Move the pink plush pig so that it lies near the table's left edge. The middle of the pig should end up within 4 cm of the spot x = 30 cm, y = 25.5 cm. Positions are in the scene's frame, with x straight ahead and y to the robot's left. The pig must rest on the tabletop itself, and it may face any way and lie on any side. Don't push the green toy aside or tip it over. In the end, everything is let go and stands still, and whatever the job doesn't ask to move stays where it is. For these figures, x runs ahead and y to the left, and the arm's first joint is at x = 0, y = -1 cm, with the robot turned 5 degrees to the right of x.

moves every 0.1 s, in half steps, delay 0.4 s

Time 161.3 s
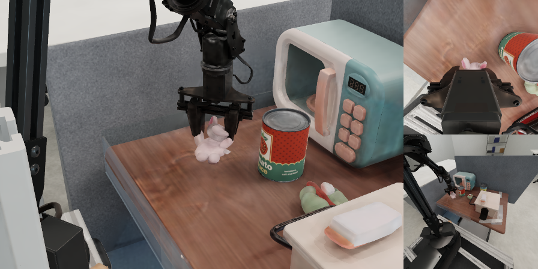C531 R504595408502600503403501524036

R495522536497492500490
R497512522
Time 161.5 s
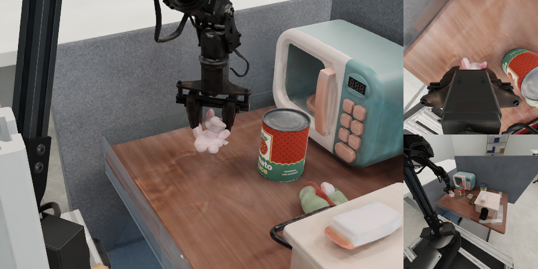C531 R503596414502600503402501520036

R496514515
R497514512
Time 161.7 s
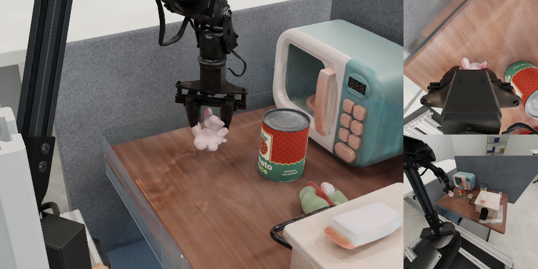C531 R503599419502600503401501517036

R497516512
R497514512
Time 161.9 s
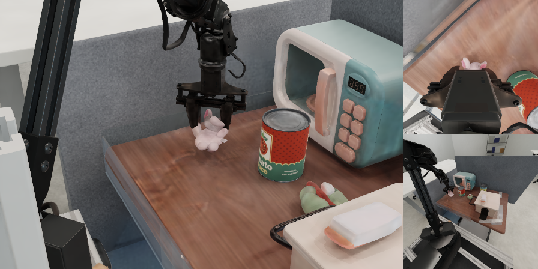C531 R503600422501600503401501516036

R497510512
R497510512
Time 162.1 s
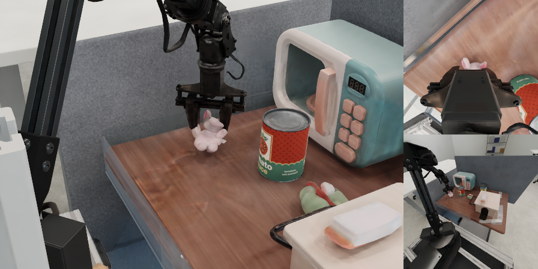C531 R502602424501600503401501515036

R497510512
R498508511
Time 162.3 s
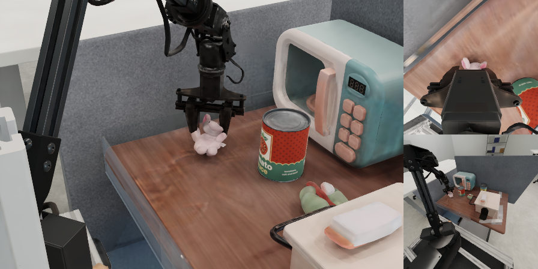C531 R502604424501600502401500515036

R499504508
R496500505
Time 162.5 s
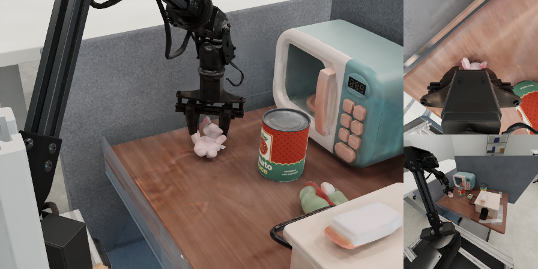C531 R502605425500600501401500514036

R496498505
R499498506
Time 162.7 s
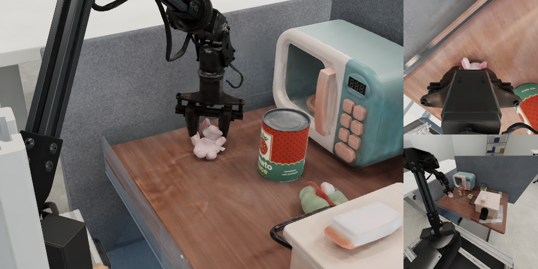C531 R502606425500600501401500514036

R498500504
R496498505
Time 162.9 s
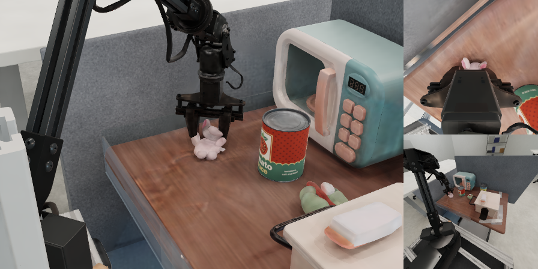C531 R502607426500600501401500514036

R498498504
hold
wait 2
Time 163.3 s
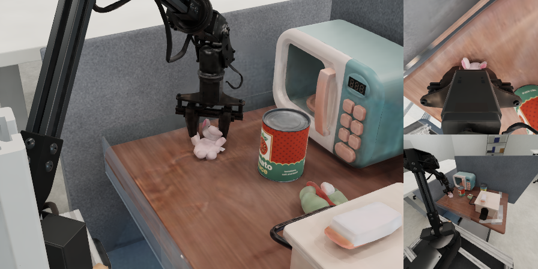C531 R502607426501600501401500514036

R500500500500498500521
R500500500500498500521
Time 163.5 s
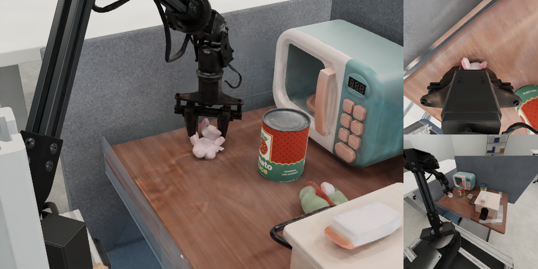C531 R502607426501600501401500514036

R501500502502500499516
hold
hold
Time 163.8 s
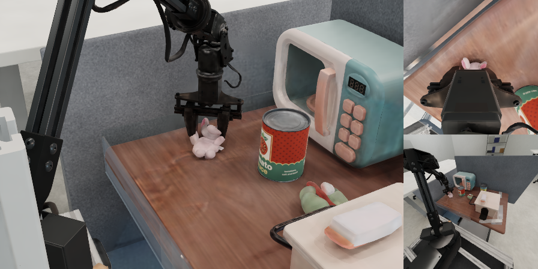C531 R502606426501600502401500514038

hold
hold
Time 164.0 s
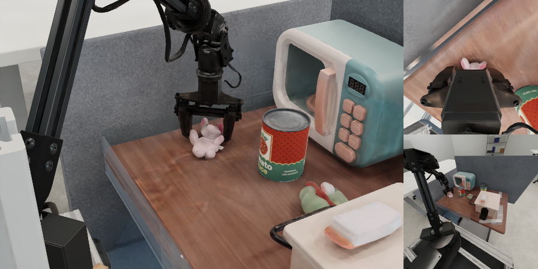C531 R502606426501600502401501514055

hold
hold
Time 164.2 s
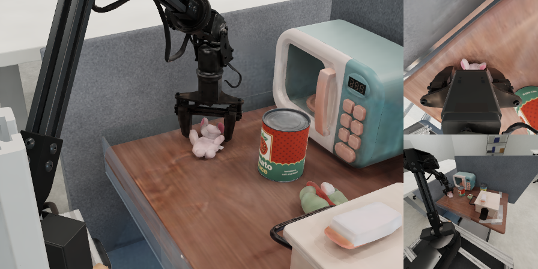C531 R502606427501600502401501514055

R500462497
R502422496
R509394486
R517374480
R514420485
R511468494
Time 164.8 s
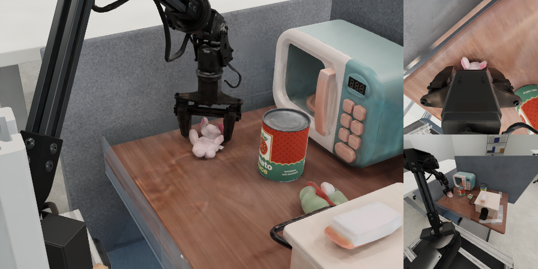C531 R501605426500600500401500514055

R508492497
R504496495
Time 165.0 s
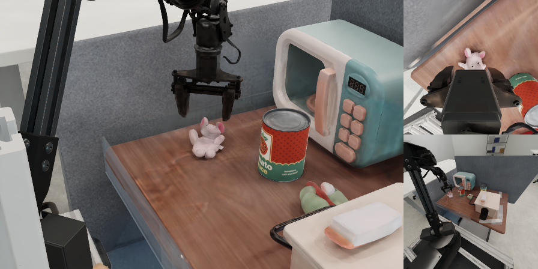C531 R501594425500600500401500514055

R504496495
R504498495
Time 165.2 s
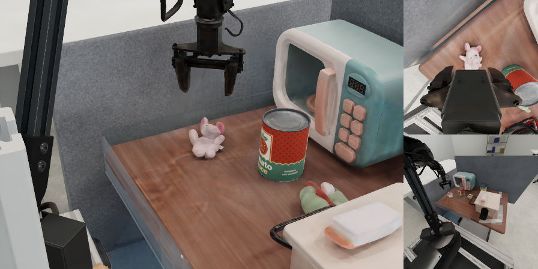C531 R501586424501600503401501514055

R504498495
R505498496
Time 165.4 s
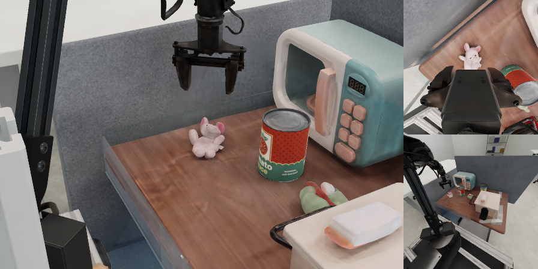C531 R502586424501600504401501514055

hold
hold
hold
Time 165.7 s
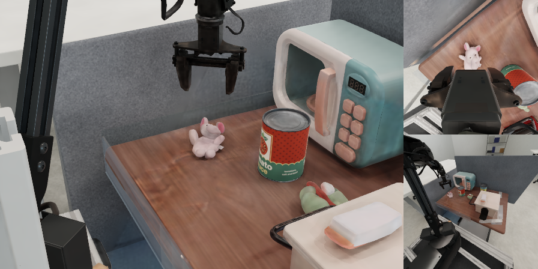C531 R502586424501600503401501514055

hold
hold
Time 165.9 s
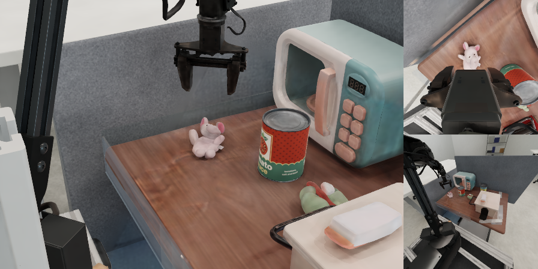C531 R502586424501600503401501514055

hold
hold
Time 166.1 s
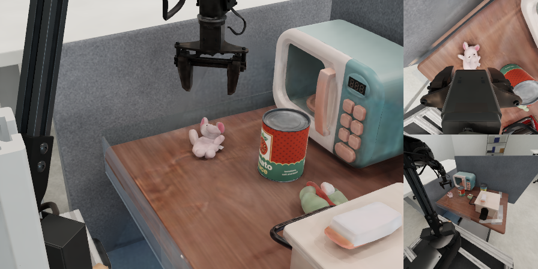C531 R502586424501600503401501514055

hold
hold
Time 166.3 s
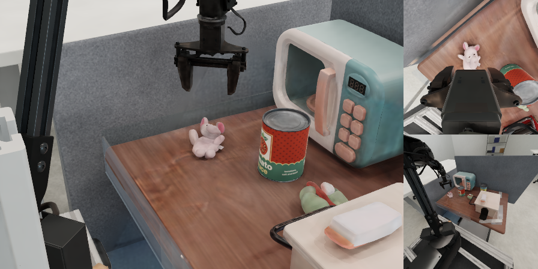C531 R502586424501600503401501514055

hold
hold
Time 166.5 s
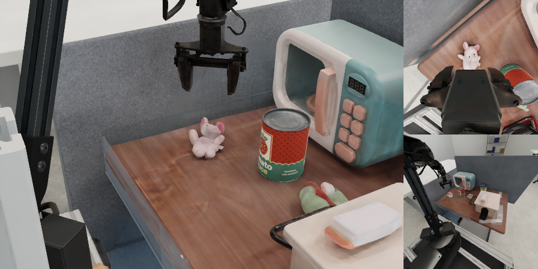C531 R502586424501600503401501514055

hold
hold
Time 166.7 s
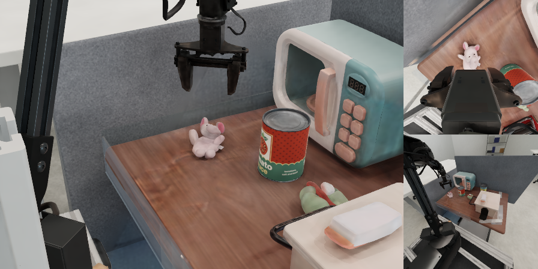C531 R502586424501600503401501514055

done
